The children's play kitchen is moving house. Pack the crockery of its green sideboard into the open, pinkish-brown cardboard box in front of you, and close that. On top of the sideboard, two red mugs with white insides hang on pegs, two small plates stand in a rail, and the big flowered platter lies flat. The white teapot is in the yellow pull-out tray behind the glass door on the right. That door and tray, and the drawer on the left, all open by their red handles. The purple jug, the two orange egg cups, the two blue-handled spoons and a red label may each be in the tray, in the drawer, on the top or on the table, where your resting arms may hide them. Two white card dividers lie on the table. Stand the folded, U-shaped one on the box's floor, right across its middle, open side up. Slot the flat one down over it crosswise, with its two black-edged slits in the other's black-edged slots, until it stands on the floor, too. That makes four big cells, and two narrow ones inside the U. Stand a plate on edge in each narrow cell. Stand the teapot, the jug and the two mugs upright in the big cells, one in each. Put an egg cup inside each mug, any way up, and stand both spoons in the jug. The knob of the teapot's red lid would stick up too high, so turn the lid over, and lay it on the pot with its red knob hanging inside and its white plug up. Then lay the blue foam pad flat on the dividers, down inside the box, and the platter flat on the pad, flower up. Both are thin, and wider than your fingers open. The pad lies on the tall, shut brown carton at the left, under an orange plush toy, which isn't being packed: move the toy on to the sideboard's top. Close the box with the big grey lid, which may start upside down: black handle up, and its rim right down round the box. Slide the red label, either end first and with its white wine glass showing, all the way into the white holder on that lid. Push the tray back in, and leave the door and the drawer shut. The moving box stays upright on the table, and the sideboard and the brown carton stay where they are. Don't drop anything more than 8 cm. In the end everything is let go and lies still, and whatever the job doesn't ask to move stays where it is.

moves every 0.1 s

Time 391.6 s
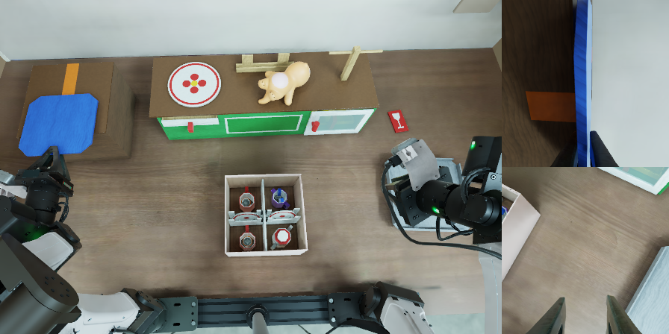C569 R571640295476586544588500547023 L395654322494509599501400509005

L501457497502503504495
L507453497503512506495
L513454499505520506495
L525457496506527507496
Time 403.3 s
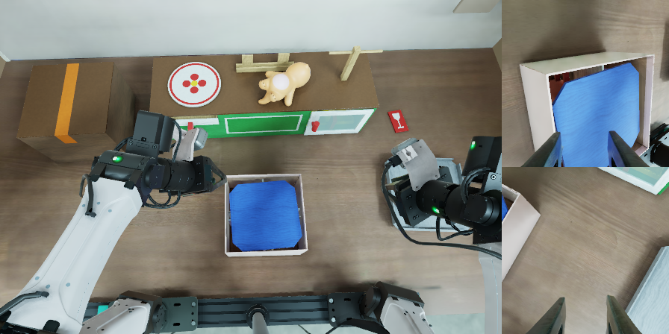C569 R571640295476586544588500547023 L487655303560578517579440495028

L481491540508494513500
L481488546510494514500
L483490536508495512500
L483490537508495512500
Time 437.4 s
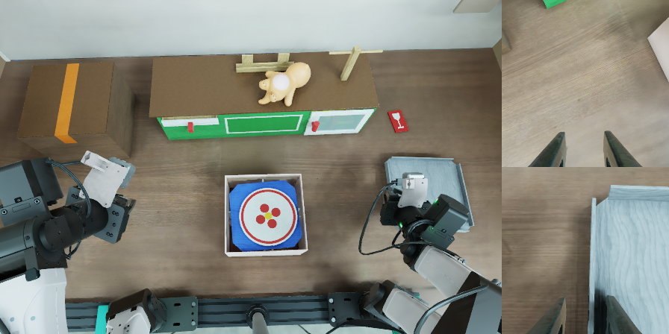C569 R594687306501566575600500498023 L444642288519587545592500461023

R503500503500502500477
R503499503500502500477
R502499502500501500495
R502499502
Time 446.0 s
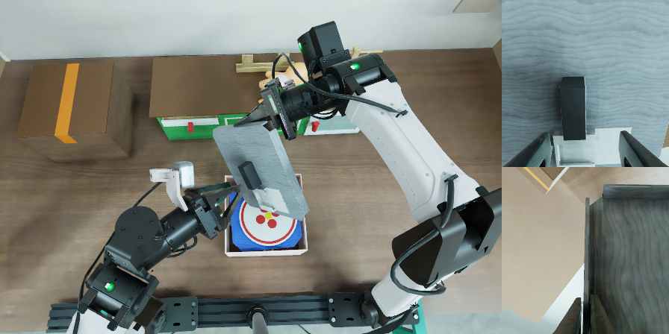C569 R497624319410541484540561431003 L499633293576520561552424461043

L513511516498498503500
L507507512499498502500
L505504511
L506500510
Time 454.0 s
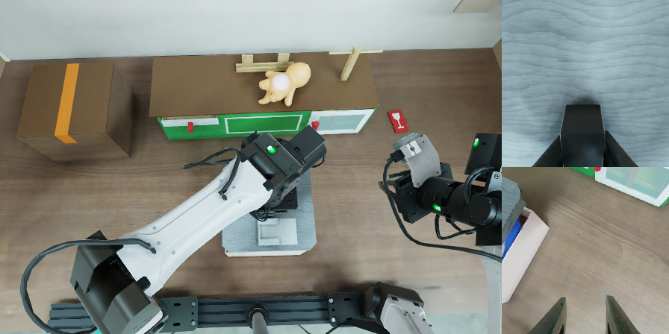C569 R569636296472584547588503547021 L513658289505600501600495501020

R512516496497499493500 L496516497498500504490
R510515497496500494500 L496513497498500504490
R509514498495501495500 L496511497498500504490
R508514499495501496500 L496511497498500504490
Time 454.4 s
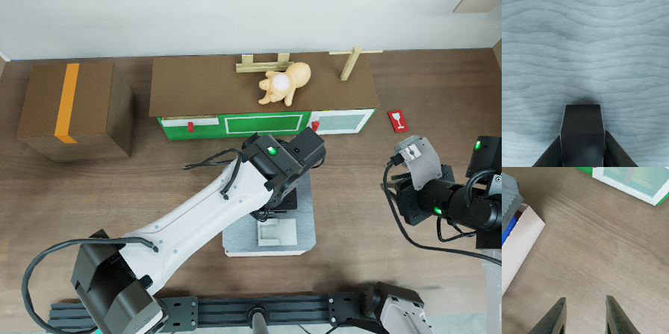C569 R569637295474584548588500548021 L513659289505600501600495501020

R507514499495501496500 L496511497498500504490
R507514499495501497500 L496510497498500504490
R506512499496501497500 L497508497498500503490
R504509500497500498500 L498505498
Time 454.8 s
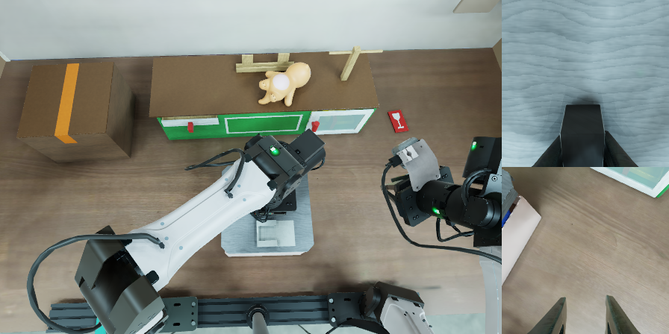C569 R571639295476586545588499547021 L512661289502600499600498501020

R503505500 L499502498
R501502500 L499501499
R500501500
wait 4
L500503500501499500490
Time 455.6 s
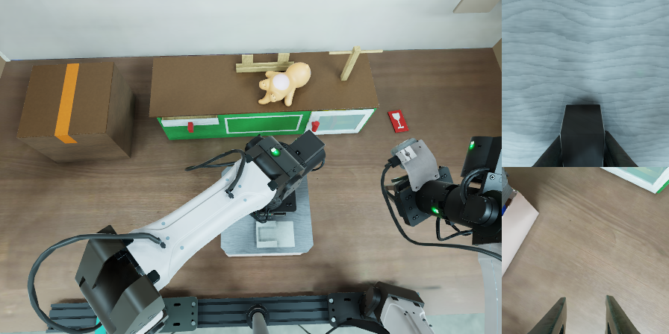C569 R571640295477587544588499547021 L512662288502600499600498501020

L500506500
L501506501
L502505502503500499490
L502506502503500499490
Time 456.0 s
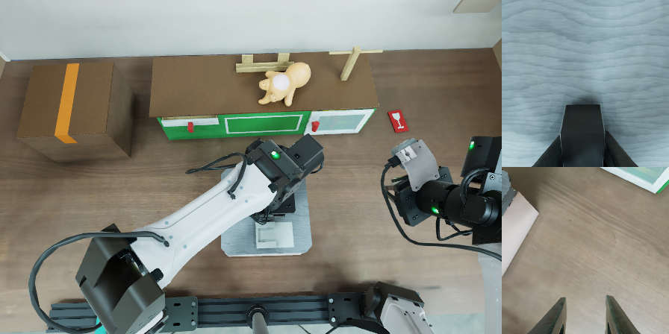C569 R571640295477587544588499547021 L512664288501600499600499502020

L501505501
hold
L502498502
L502496502
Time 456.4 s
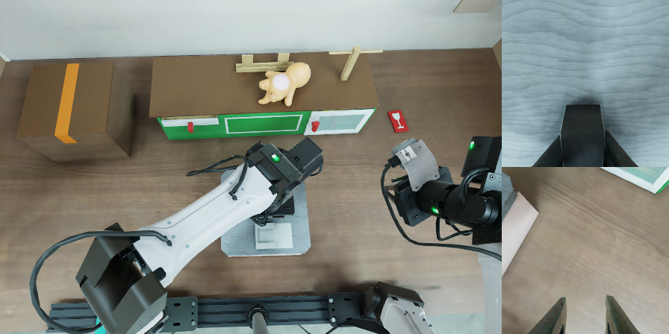C569 R571640295477587544588499547021 L512666288501600500600499502020

L502496502
L502497502
L502497502
L502497501
L501497500
L501497500
L500497500
L500497500
L500497500
L500497500
L500497500
L500497500
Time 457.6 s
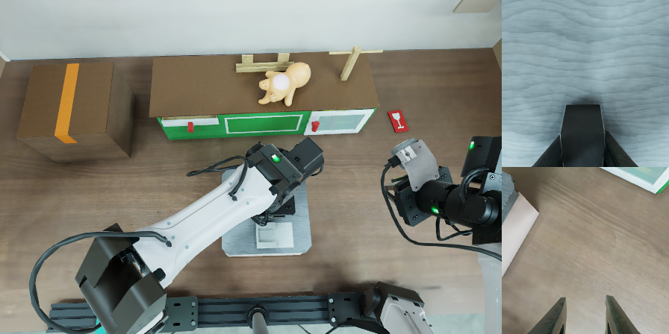C569 R571640295477587544588499548021 L512666288501600501600499502020

L500498500
hold
hold
hold
L500504500
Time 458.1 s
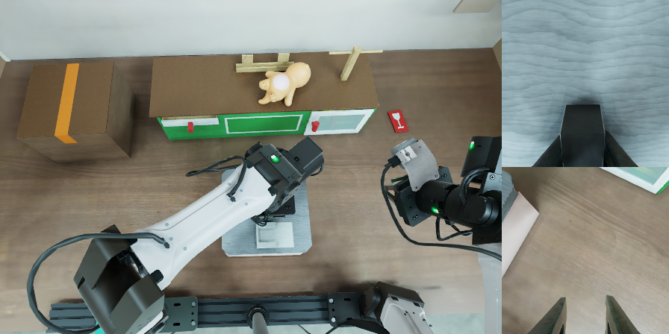C569 R571640295477587544588499548021 L512665288502600501600498502020

L500508500
L500508500500500501490
L500508500
L500509500
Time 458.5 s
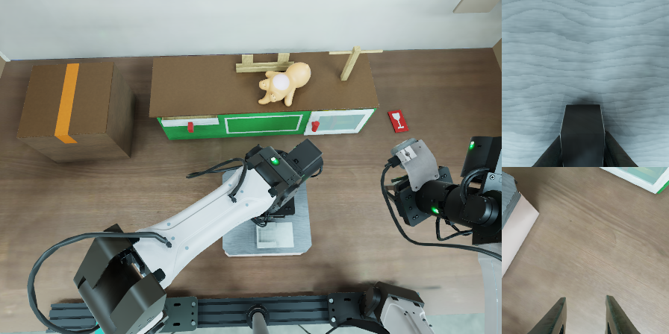C569 R571640295477587544588499548021 L512667289502600502600498502020

L499511499
L499511499
L500508500
L500507500
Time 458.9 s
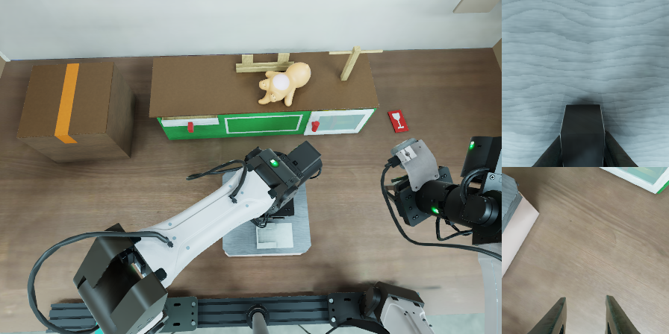C569 R571640295477587544588499548021 L512669289502600502600498502020

L500507500
L500508500
L500507500
L499507500
L499507500
L499507499
L499507499
L499506499
L499506499
L499506499
L499506499
L499506499
L499506499
L499506499
L499506499
L499506499
L499506499
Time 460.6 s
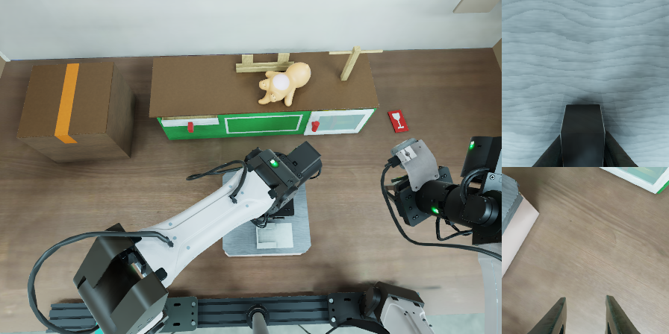C569 R571640295477587544588499548021 L512669289502600502600498502020

L499506499499500501521
L499506499499500501521
L499503499499500502513
L495503499498499503500
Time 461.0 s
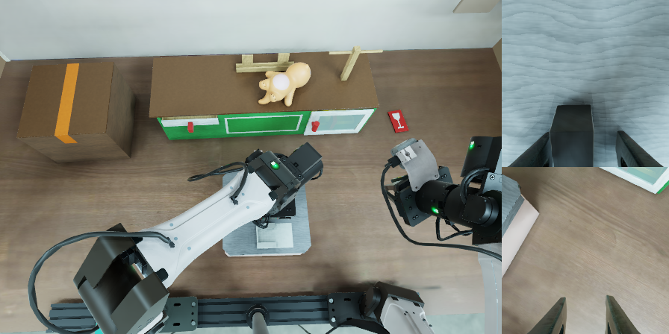C569 R571640295477587544588499548021 L514670289504600504600496501039

L495503499498499503500
L496503500
R508506512497502500505 L497494500501500500500
R516512523495504499505 L498485500503500497500
R516511522495504498500 L498482500504500496500
R519508525495504497505 L500474501504500495500
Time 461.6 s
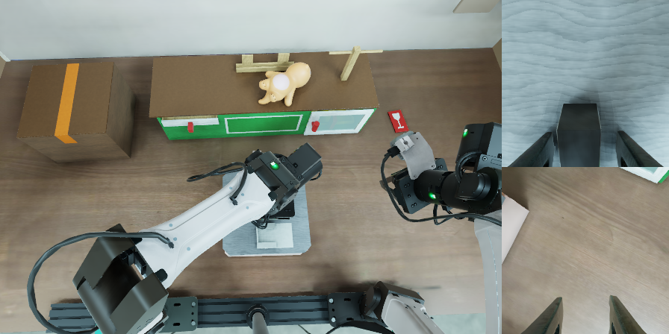C569 R574646300477590538589504545027 L512669288503600503600497502039

R522502530497504495505 L501466501504500495500
R527503537497505495500 L505460503504500494500
R528506536496505494500 L500454507506500492500
R529505537496505494500 L491452507506500492500
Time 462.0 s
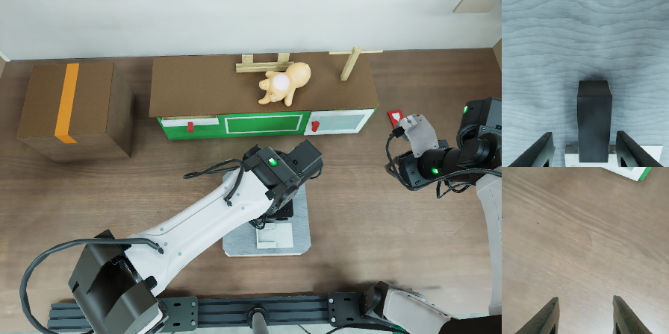C569 R581650311480592533591505541031 L510663287500600502600500502039

R529504537496505494500 L483452507506500492500
R529504538496505494509 L476457508508502491500
R529505538496505494509 L471463507510505492500
R529505538496506494500 L465470503511508494500
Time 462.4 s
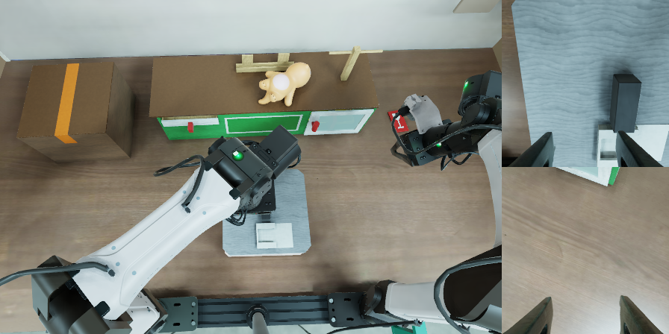C569 R589654323484595528593505538039 L501654289505600507600495503039

R530506536496506494505 L460478500511510496500
R529507535495506494505 L458482499512512497500
R529508534494506495500 L459482500513513497500
R528510534494505495500 L461483502514514497500
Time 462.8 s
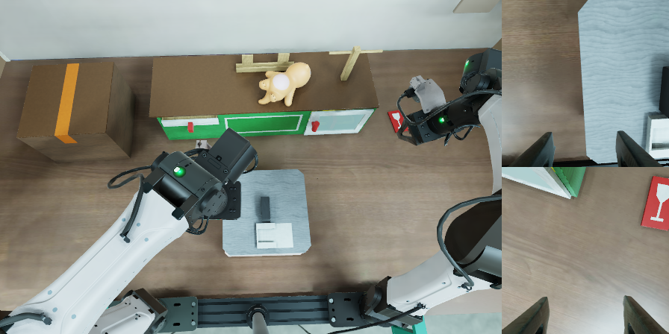C569 R597659335488597523594504533044 L486650288506599515600494496039

R528511533494506494500 L460484502514514497500
R526510531495505494500 L462486501513514498500
R524511528495505494508 L463486500513515498500
R524512527495506494508 L464486500513516498500
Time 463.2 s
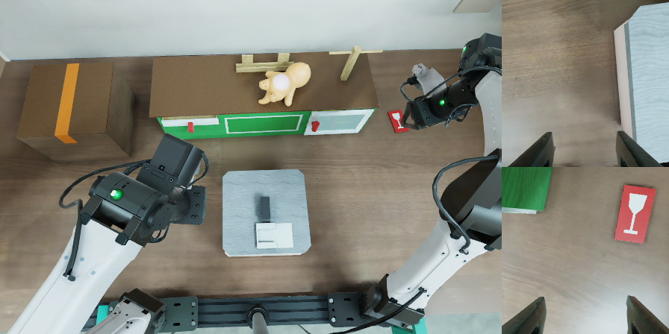C569 R604664345491598517596504529049 L470648288507597525599496489039

R523513525494506495500 L466486499513516497500
R522516523494506494500 L467486499513517497500
R520518520494506494500 L470486499513518497500
R518517517495505494500 L475487499513519497500
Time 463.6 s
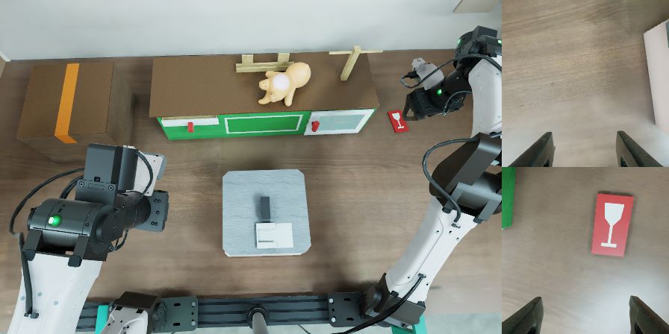C569 R610670353494599510597503524051 L455646287509594532598497483039

R514513513496504495500 L486487500512518497500
R511513510496504495505 L492487501512517497500
R508512507496503495505 L494487502512515497500
R506513506496503495500 L494488503511514497500
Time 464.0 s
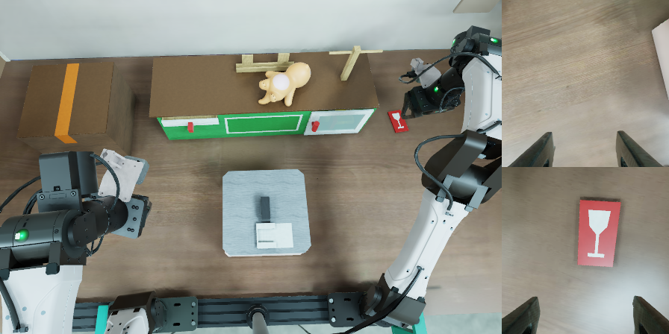C569 R612674355496600507598502521056 L449646287512592536597497475039

R504512505496503496500 L497487503511513497500
R504510505497502496500 L499488503510511498500
R504509504497502496500 L500488503510510498500
R503508503497501496500 L500488503510509498500
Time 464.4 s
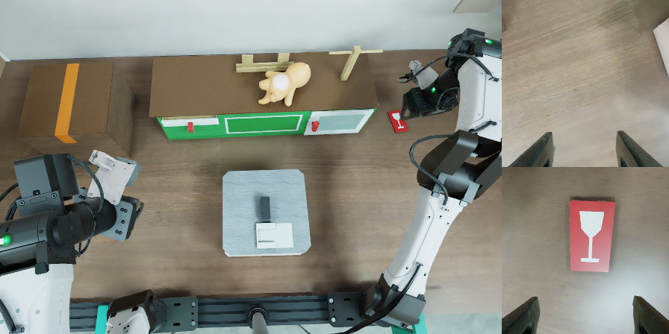C569 R613678356497600504598502519056 L445645287515591539595498469039

R502508504497501496500 L499488502510508498500
R501508504498501496500 L500488502509508498500
R501506504498501496500 L503489502508507498500
R499504502498500497500 L506489502508507498500
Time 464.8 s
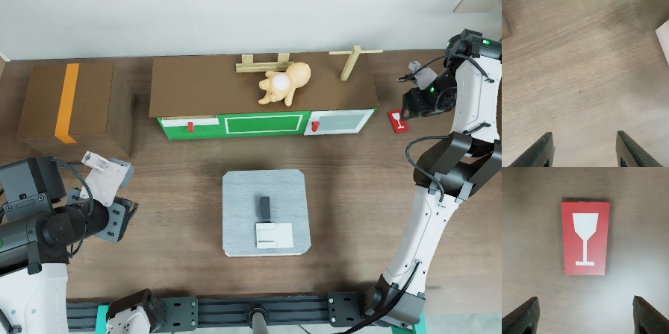C569 R614679357498600502599501517056 L443644287517590541594498466039

R499504502499500497500 L507490502507506498500
R498503501 L506490502506505498500
R497502499498500498500 L506490502506504498500
R498496501 L506490502506503498500
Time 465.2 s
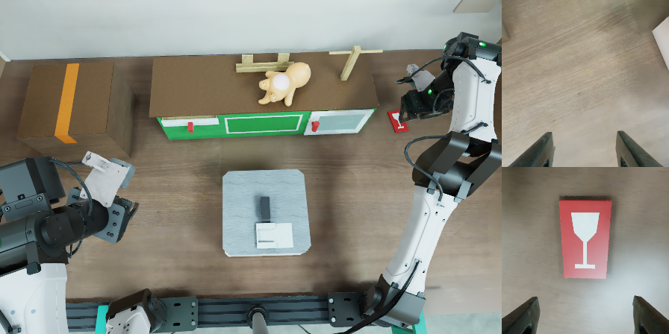C569 R614681357498600501599501517056 L444644287518589542593498463039

R499494503501499497500 L505491502505502498500
R499500503 L503493502504502499500
R499504499 L501495502
R500502498 L500496501
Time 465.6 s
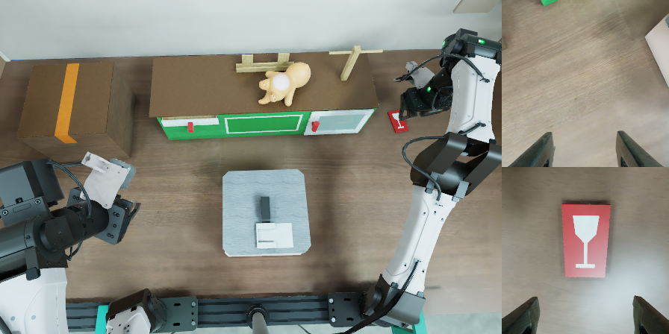C569 R614680357501600501598499517056 L445643287521587544592498461039

R500502499 L500497501
R500502499 L499497501
L499498501
L499498501
L499498501
L499498501
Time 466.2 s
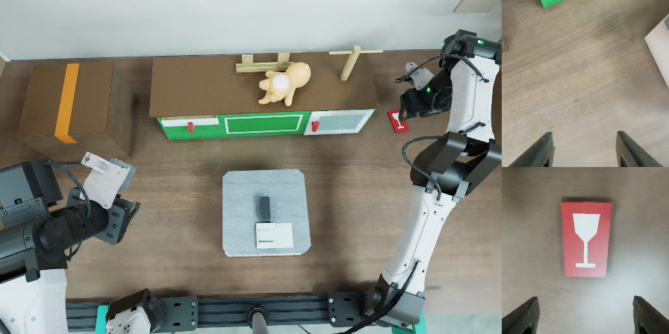C569 R614681357501600501598499517056 L445642288521587545592498461039

hold
hold
hold
R500508500
R500516500
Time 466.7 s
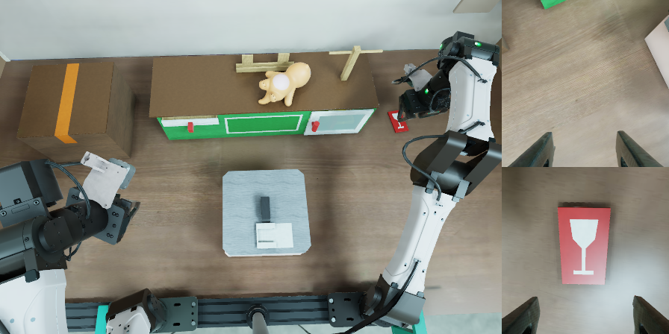C569 R614685357500600500598500517056 L445642288521587545592498461039

R499517497
R500506499
R500492502504500499500
R501488503505500499500
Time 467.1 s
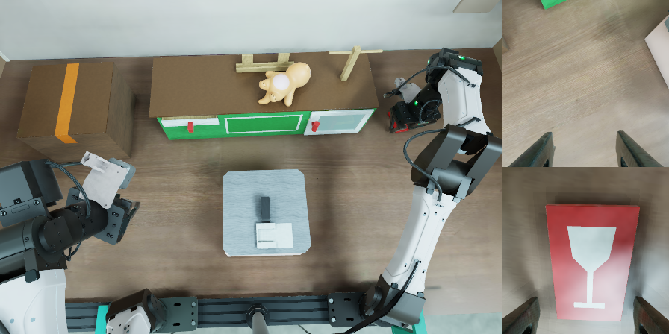C569 R613695356499600497598501517056 L445642288521587545592498461039

R501488504505500499500
R501490504504500499500
R501489503503500499500
R501492503503500499500
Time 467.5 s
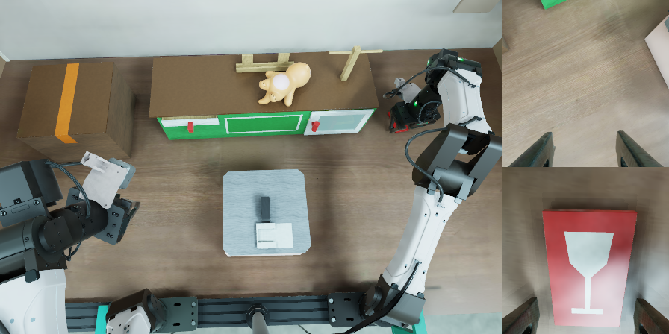C569 R614695356500600498598500517056 L445642288521587545592498461039

R501494502
R501497502
R501500501
R501502501
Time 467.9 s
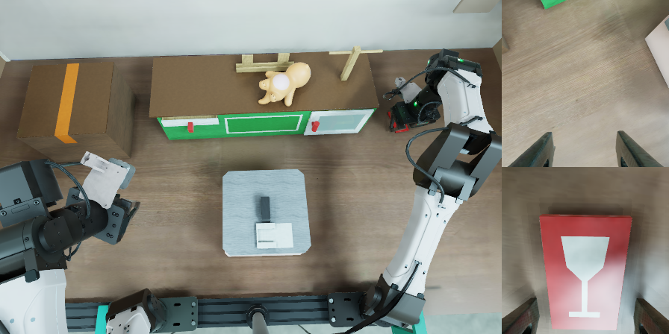C569 R614695357501600500598499517056 L445642288521587545592499461039

hold
hold
hold
hold
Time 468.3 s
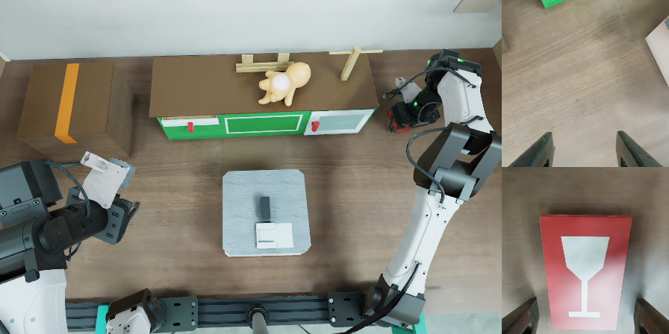C569 R614695357501600500598499517056 L445642288520587545592499461039

R500501500500500500495
R500501500500500500495
R500501500500500500492
R500501499499500500492
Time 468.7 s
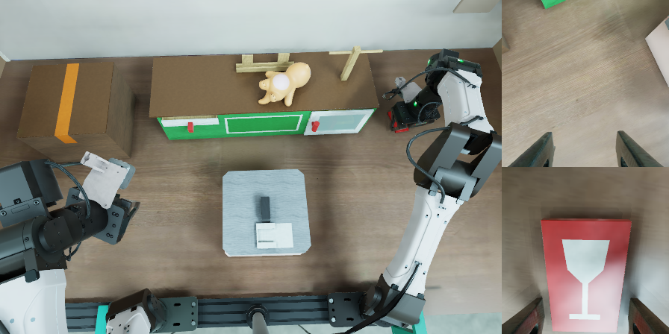C569 R614695357500600501598499517047 L445642288520587545592499461039

R500501499499500500492
R500501499499500500492
R500501499499500500492
R500501499499500500492
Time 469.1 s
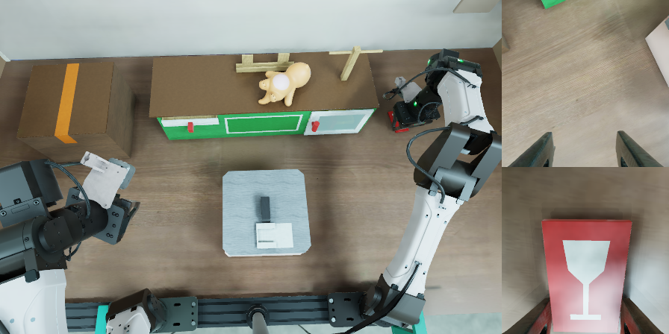C569 R614695357500600502598499517039 L445642288520587545592499461039

R500501499499500500495
R501501500500500500495
R501501500500500500506
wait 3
R501489501502500499500
R501477502504500498500
R500462497504497498500
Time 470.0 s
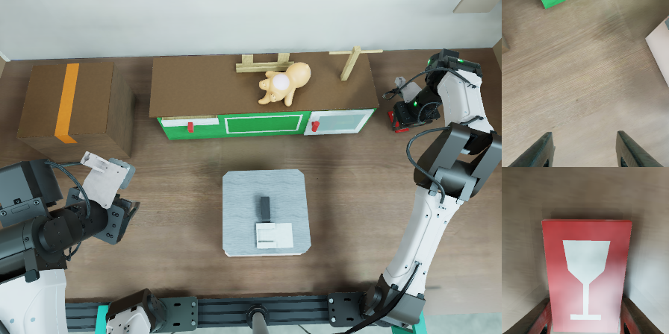C569 R614695357500600501598500517039 L445642288520587545592499461039

R499447492504495498500
R494433477504487497500
R489424467506481496500
R486431463506479496500
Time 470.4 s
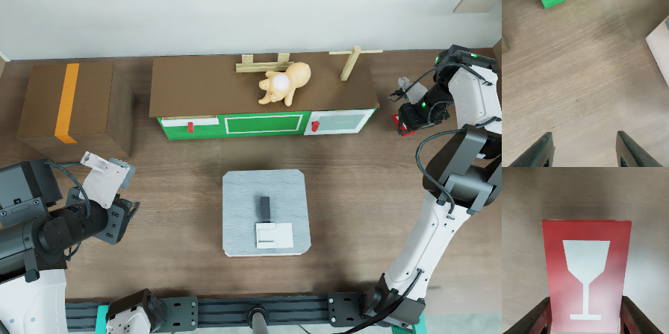C569 R611682347501600499596500528039 L445642288520587545592499461039

R485444466505481496500
R484458468504482497500
R486471476503486498500
R484473476503486498500
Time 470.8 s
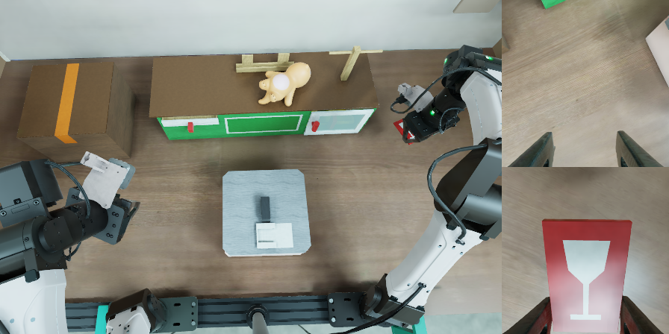C569 R606672337502600499591499542039 L445642288520587545592499461039

R481471473503486497500
R478469467503485497500
R483470476505488497500
R483473476505488498500
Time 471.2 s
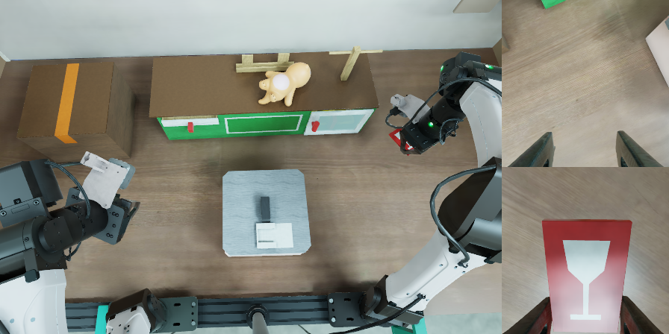C569 R601667328503600498585498553039 L445642288520587545592499461039

R480477471504488498500
R475478465503486498500
R480479475504489498500
R481480475504489498500
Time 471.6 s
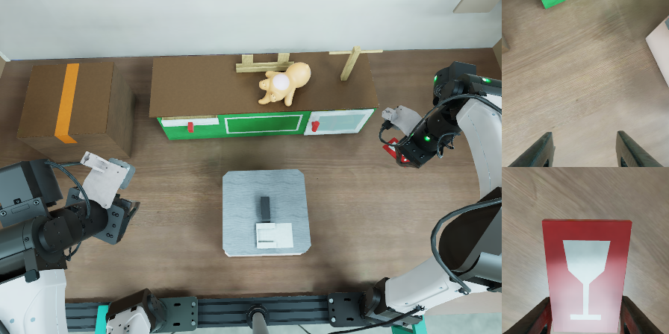C569 R595663319504600499579497561039 L445642288520587545592499461039

R478484469503488498500
R474484464502487498500
R480483473503489499500
R480485472503490499500
